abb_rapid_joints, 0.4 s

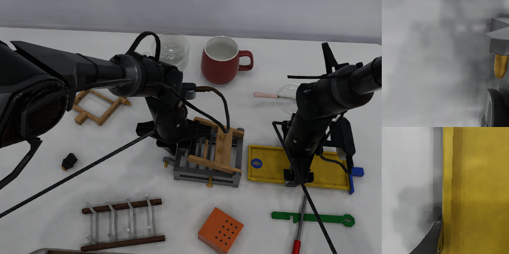R joints 15 139 -72 -1 27 110, 356 -207 20, -1 -1 -100, -100 5 1, 84. L joints -32 146 -97 -8 41 -23, 369 25 38, -1 -14 -99, -9 -99 14, 14. Camera 8 -16 694, 54 3 -84, 5 -100 0
T_ROB_R: MoveAbsJ [14.5,139.2,-71.6,-0.8,27.3,110.1], vmax, fine, tool0;
T_ROB_R: g_MoveTo 83.6;
T_ROB_L: MoveAbsJ [-32.4,146.1,-96.6,-8.0,40.8,-23.1], vmax, fine, tool0;
T_ROB_L: g_MoveTo 13.8;

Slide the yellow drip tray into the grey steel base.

T_ROB_R: MoveAbsJ [16.2,138.3,-71.0,-0.7,27.5,113.3], vmax, fine, tool0;
T_ROB_R: g_MoveTo 42.9;
T_ROB_L: g_MoveTo 0.0;
